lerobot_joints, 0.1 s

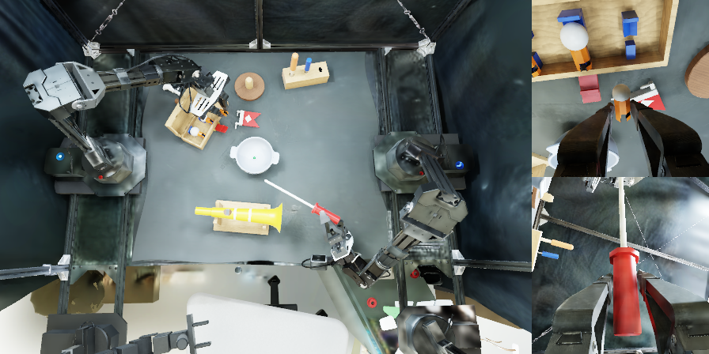R joints 62 37 19 -73 117 32, -175 -174 159, 80 55 23, -42 24 87, 21. L joints 33 9 25 -16 49 -107, 163 118 67, -10 -23 -97, 85 -52 4, 15. Camera -266 -8 1058, 21 -1 -98, -1 -100 1
{"right_j1.pos": 62.4, "right_j2.pos": 37.4, "right_j3.pos": 18.9, "right_j4.pos": -72.8, "right_j5.pos": 117.0, "right_j6.pos": 31.8, "right_grip.pos": 35, "left_j1.pos": 32.6, "left_j2.pos": 9.1, "left_j3.pos": 25.2, "left_j4.pos": -15.5, "left_j5.pos": 48.6, "left_j6.pos": -107.1, "left_grip.pos": 24}

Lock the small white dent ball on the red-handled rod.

{"right_j1.pos": 62.4, "right_j2.pos": 37.4, "right_j3.pos": 18.9, "right_j4.pos": -72.8, "right_j5.pos": 117.0, "right_j6.pos": 31.8, "right_grip.pos": 0, "left_j1.pos": 31.4, "left_j2.pos": 5.1, "left_j3.pos": 31.0, "left_j4.pos": -29.5, "left_j5.pos": 38.9, "left_j6.pos": -96.8, "left_grip.pos": 0}
